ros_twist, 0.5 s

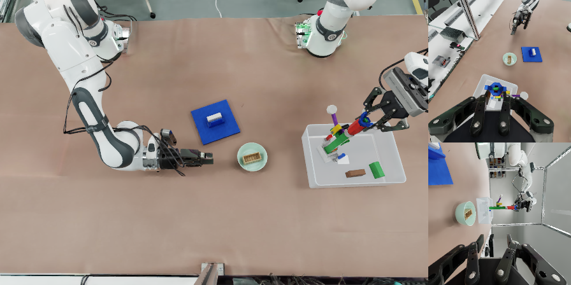R 619 6 179, 2 100 2, 0 -2 100, 58. L 554 466 322, 17 -47 -87, -93 -37 1, 31. Camera 871 50 1022, -35 -4 -94, 0 100 -4

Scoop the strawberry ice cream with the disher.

right_twist: {linear: {x: 0.000, y: 0.000, z: 0.000}, angular: {x: 0.00, y: 0.00, z: 0.00}}
right_gripper: {position: 0.058}
left_twist: {linear: {x: 0.000, y: -0.001, z: 0.044}, angular: {x: 0.00, y: 0.00, z: 0.00}}
left_gripper: {position: 0.000}
